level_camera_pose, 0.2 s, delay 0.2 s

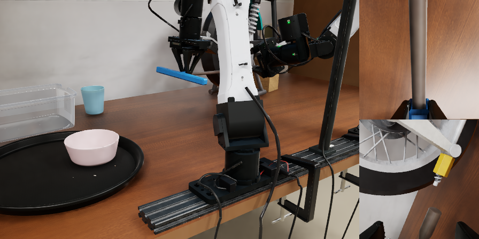R 225 155 1049, -52 23 82, 41 91 0, 53. L 18 162 907, -9 100 -1, 72 6 -69, 15. Camera 329, 0 31 95, 100 1 0
R556539512448523582541591500053 L504541477491600499572506431015

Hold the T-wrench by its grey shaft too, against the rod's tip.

R550541512457521588516598485052 L504537479490599503573510432000
